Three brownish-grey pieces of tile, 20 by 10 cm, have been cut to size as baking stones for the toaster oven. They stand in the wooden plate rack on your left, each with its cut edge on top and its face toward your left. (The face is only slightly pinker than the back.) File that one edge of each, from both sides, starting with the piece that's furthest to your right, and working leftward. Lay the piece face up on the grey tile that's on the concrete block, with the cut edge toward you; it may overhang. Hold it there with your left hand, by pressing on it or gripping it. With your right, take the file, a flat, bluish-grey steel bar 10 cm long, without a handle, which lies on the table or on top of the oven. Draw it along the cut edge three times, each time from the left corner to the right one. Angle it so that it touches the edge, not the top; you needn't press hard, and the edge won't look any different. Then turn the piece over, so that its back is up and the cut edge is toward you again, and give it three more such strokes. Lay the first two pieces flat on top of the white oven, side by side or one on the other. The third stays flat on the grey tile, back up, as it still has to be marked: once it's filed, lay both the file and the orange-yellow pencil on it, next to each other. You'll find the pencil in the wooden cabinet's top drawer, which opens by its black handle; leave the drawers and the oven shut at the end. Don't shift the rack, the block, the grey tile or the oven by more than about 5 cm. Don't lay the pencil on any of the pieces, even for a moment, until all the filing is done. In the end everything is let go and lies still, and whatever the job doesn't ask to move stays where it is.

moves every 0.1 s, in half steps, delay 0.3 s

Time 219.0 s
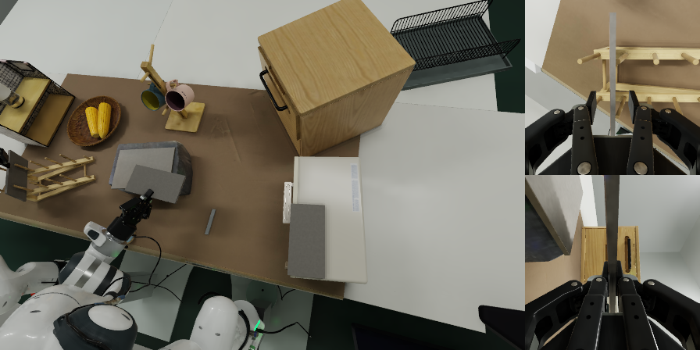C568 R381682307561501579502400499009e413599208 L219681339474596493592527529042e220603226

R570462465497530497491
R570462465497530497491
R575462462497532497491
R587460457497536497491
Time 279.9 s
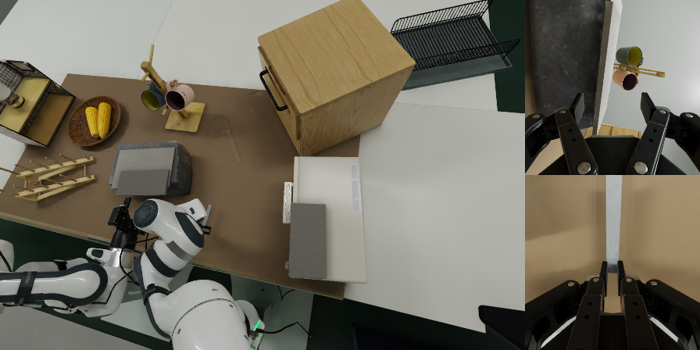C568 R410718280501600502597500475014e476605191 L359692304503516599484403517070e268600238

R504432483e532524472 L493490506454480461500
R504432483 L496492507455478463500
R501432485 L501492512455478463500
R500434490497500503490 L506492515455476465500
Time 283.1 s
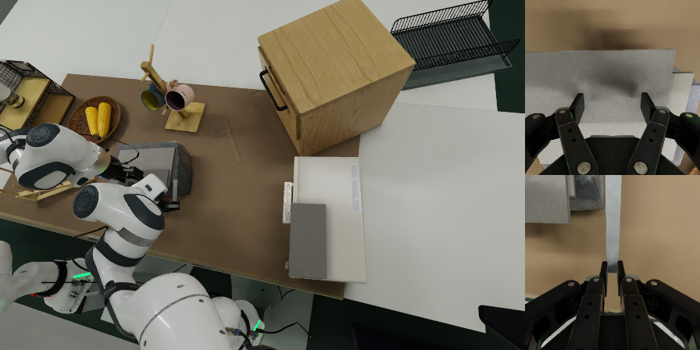C568 R394692295502598518600498499014e473603197 L351696323499600500400499505070e261599250

R495504479507506504490 L520514516
R495502481507504504490 L518516516
R495502481507504503490 L518516516
R493504479507504503490 L518516514
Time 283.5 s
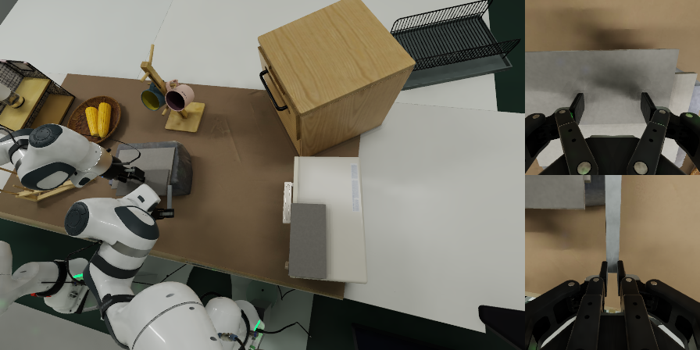C568 R389694291502597522600498499014e472603195 L352697323498600500400498505070e261599251

R493504479507506503490 L518518514
R494504481507506503490 L518516514
R498502484505506503490 L518516514
R503502487505504503490 L516514515
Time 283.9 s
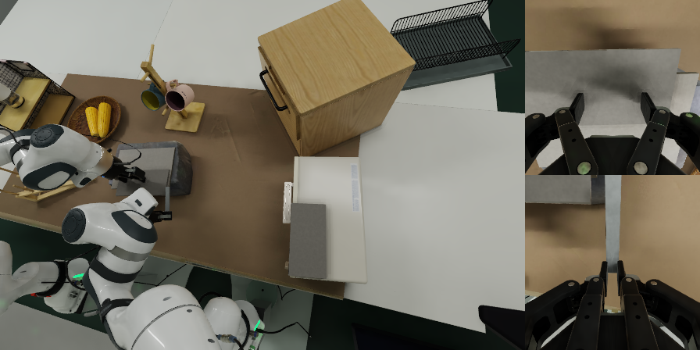C568 R388694290502597524600499499014e472603195 L352697324498600500400498505070e262599251

R506500490503504503490 L515514513
R508500492503504503490 L515512513
R508500492503506503490 L515512513
R508500492503506503490 L513510513
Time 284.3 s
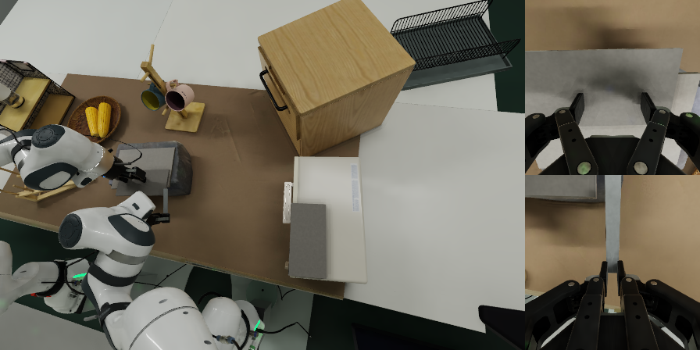C568 R386695288502597525600498499014e472603194 L352698324498600500400498505070e262599251

R506500492 L511508512
R504500493 L509508510
R501500496 L508508508
L505508505
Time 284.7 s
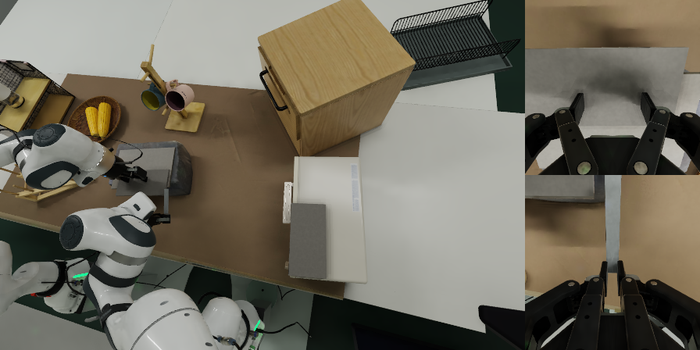C568 R387695288502597526600499497014e473603194 L353698324500600499400500504070e263599251

L503508503
L503508503
L500508502
L500508502
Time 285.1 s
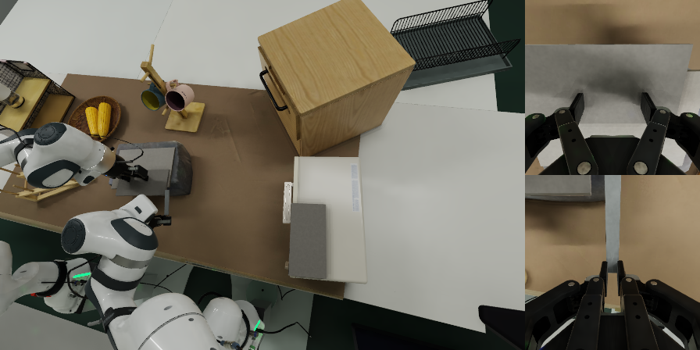C568 R387695287501596527600500496014e474604192 L354698325500600500400500504071e264600252

L500508502
L500508502
L500508502
L500508502
L500508502
L500506502
R470502503 L500508502
R439504504 L500508500
R423506504 L500508500
R404506504 L500506500
R397504506498500499490 L500506500
R393502508500502498490 L500506500
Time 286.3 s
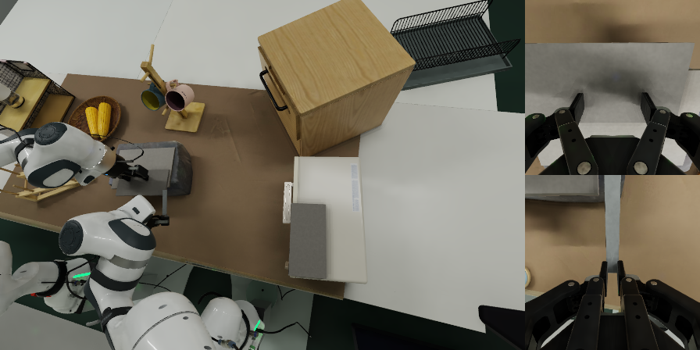C568 R384695287500596528600501497014e471602194 L354699325500600500400500504071e264600252

R417500507 L500506500
R417502507504502499490 L500506500
R412504508506502501490 L500506500
R403506506508502500490 L500506500
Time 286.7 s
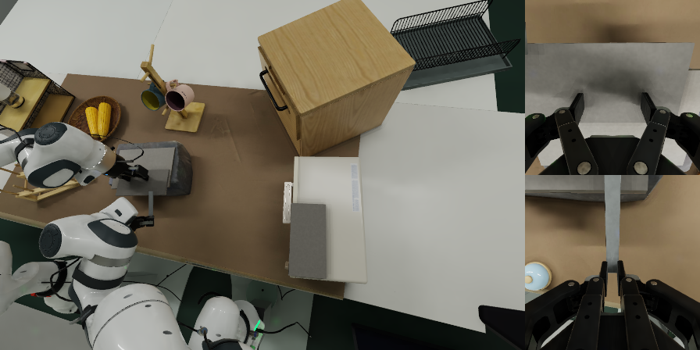C568 R370696287500596529600500498014e461599199 L354699325500600500400500504071e264600252

R421504504508502500490 L500506500
R420510508512504499490 L500506500
R417514513518504498490 L500506500
R408518517522502499490 L500506500
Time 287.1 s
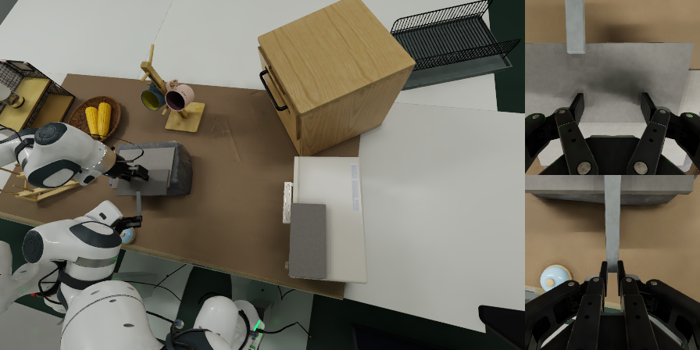C568 R358697288500594533600500498014e451596202 L354699325500600500400500504071e264600252

R421514514520502497490 L500506500
R420520519520502497490 L500506500
R418522525524502498490 L500506500
R422520528522502499490 L500506500
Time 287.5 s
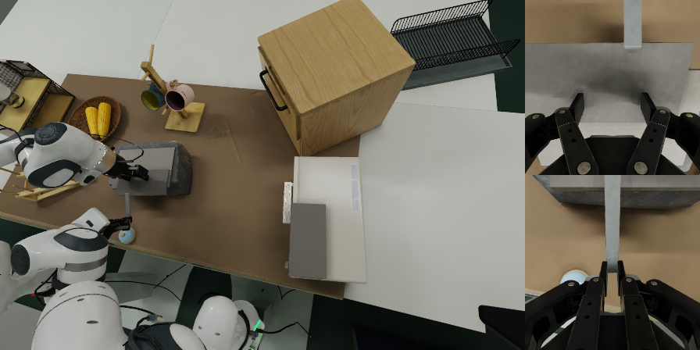C568 R347700288501591541600501497014e440595204 L354699325500600500400500504071e264600252

R436518525516502498490 L500506500
R451514526508502500490 L500506500
R469504524506502501490 L500506500
R485498522 L500506500
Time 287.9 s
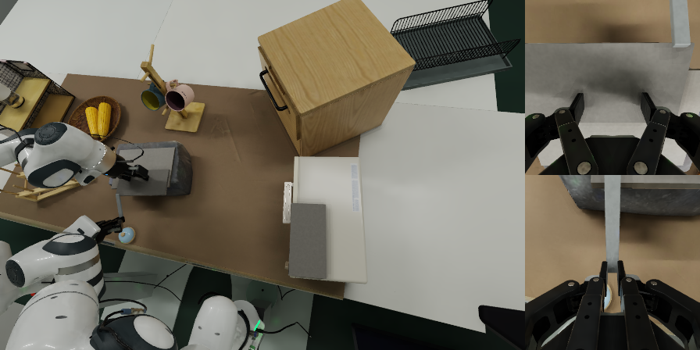C568 R336705289501586551600500498014e429596206 L354699325500600500400500504071e264600252

R508494517500502502490 L500508500
R528494514496502501490 L500508500
R552494513492502502490 L500506500
R572494510488500503490 L500506500
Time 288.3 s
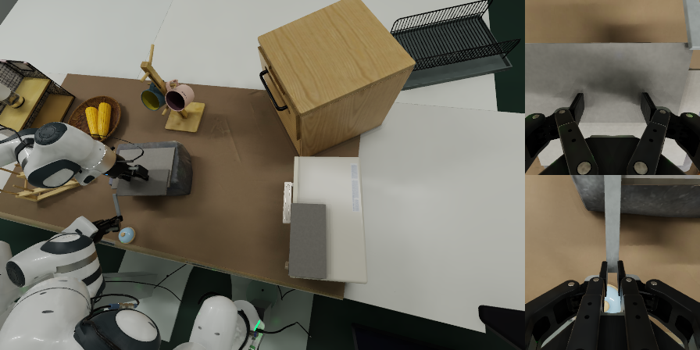C568 R332708291502585553600499497014e423597207 L354698325500600500400500504071e264600252

R589492502486500501490 L500508500
R600488495482500502490 L500508500
R600488489482500502490 L498508500
R599486483481498505490 L498506500
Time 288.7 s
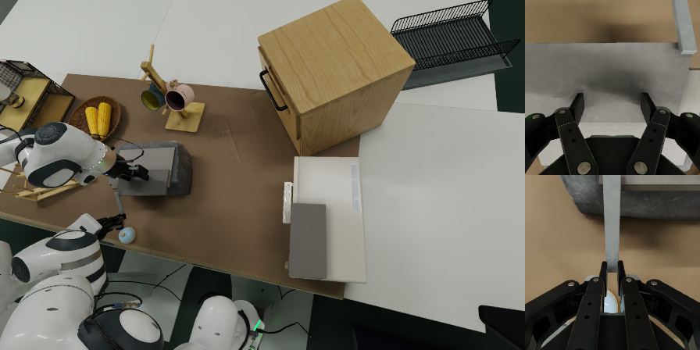C568 R336708293503586551600499496014e425597208 L354698325500600500400500504071e264600252

R596488482481498505490 L498506500
R594488480481498505490 L498506500
R592488479481496505490 L498506500
R592490479482496502490 L498506500
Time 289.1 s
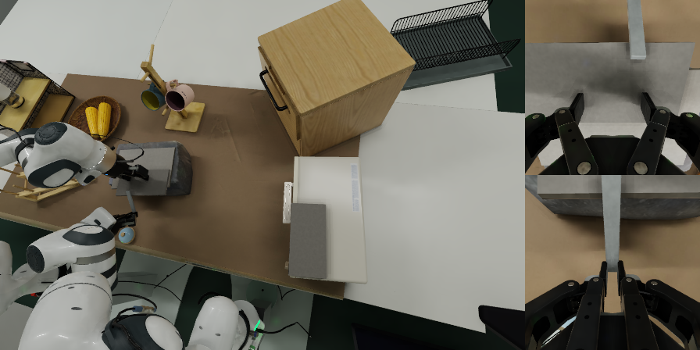C568 R349708294503589546600499495014e433595206 L354699325500600500400500504071e264600252

R593490476480498503490 L498506500
R593490476480498503490 L498506500
R595490476480498501490 L498506500
R595490476480498501490 L498506500
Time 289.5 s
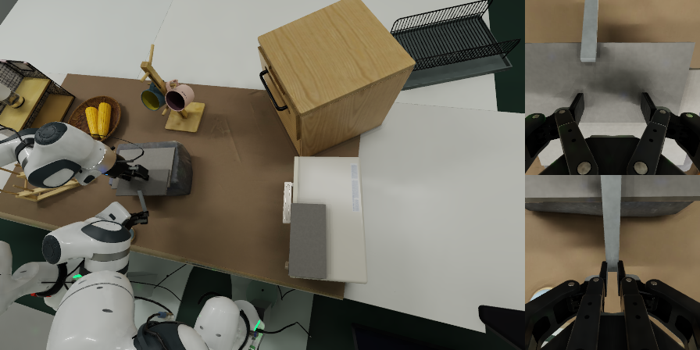C568 R360708294502592540600500496014e443595204 L354699325500600500400500504071e264600252

R595492474480498503490 L498506500
R592492472480498503490 L498506499
R586494472480496503490 L498508499
R578494472482496502490 L498506499
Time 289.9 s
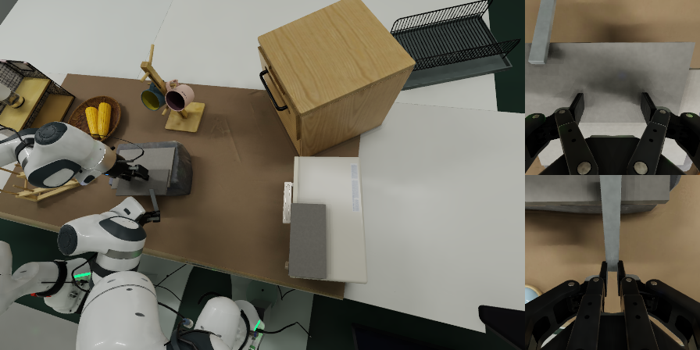C568 R372707294502594534600499495014e452596202 L354699326500600500400500504071e264600252

R565496472484496504490 L498506499
R545496473486496503490 L498506499
R533476464488496503490 L498506499
R524458453490496502490 L498506499
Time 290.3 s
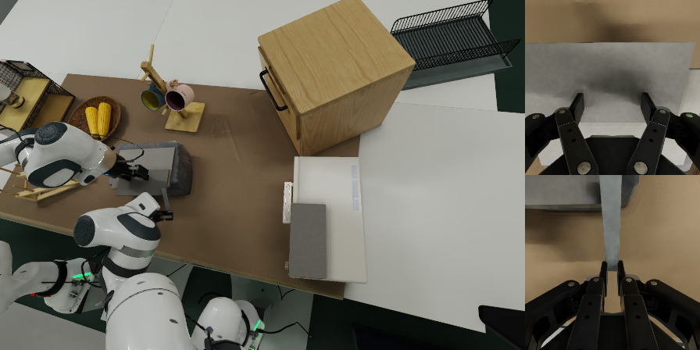C568 R383707294502596529600499495014e461598199 L354699326500600500400500504071e264600252

R519460457492496502490 L498506499
R514470462493496504490 L498506499
R511484469492496502490 L498506499
R513494474492498502490 L498506499
